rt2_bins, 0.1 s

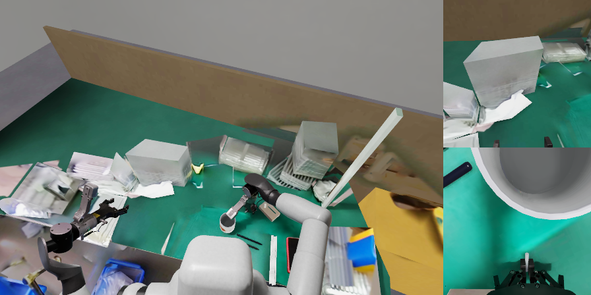R 476 -145 8, 0 0 -100, 75 66 0, 4. L 358 429 283, 75 -32 -58, -37 -93 3, 71. Camera -59 -8 1217, 62 1 -78, 3 -100 1

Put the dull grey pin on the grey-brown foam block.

0 130 128 130 128 127 128 255 128 128 128 128 128 128 0
